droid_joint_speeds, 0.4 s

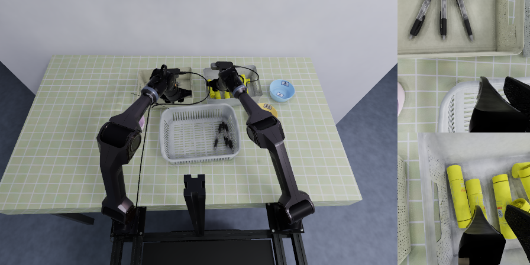R joints 22 148 -136 -8 57 28, 568 -76 53, 46 2 -89, -3 -100 -4, 35. L joints -24 111 -98 2 58 -25, 447 120 124, 32 -7 -95, 1 -100 8, 26. Camera -138 14 894, 48 2 -87, 0 -100 -2

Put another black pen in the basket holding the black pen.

[-0.04, -0.18, 0.06, 0.06, 0.13, -0.35, 0.60, -0.37, -0.08, 0.15, 0.17, -0.02, -0.25, 0.73]
